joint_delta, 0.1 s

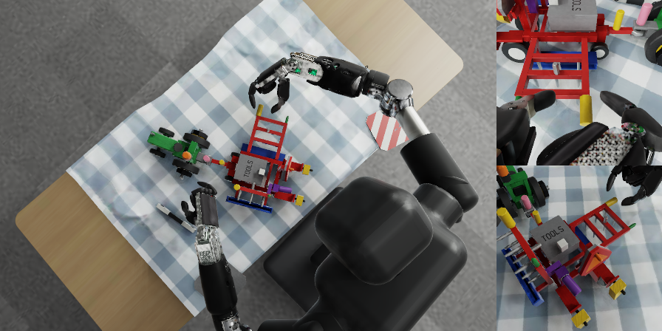R joints -84 -46 58 -45 -29 -10 48, 458 -109 97, -43 71 -55, 86 52 0, 46, tips 16 15 146, -2 84 141, -2 40 81, -17 39 79, -33 39 78. L joints -37 39 -18 -99 -113 -21 -5, 420 206 81, 68 4 -74, 15 -99 8, 61, tips 8 8 147, 22 92 138, 14 40 79, 28 40 75, 44 41 72. Camera 292 112 1104, 7 -7 -99, -70 -72 0

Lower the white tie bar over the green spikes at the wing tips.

R500500500500500500500497t500500500i500500500m500500500 L499496489513479513495497
